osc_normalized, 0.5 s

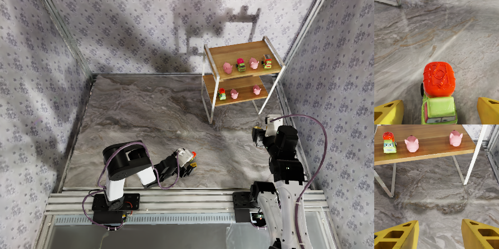R 235 -308 237, 87 2 -49, 2 -100 0, 38. L 195 -15 15, 57 -67 -47, -76 -64 -1, 64. Camera -167 0 959, 51 -1 -86, -1 -100 0

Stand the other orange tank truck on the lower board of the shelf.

[0.000, 0.000, 0.002, 0.000, 0.000, 0.000, 0.15, -0.001, 0.000, 0.004, 0.000, -0.004, -0.003, -0.28]
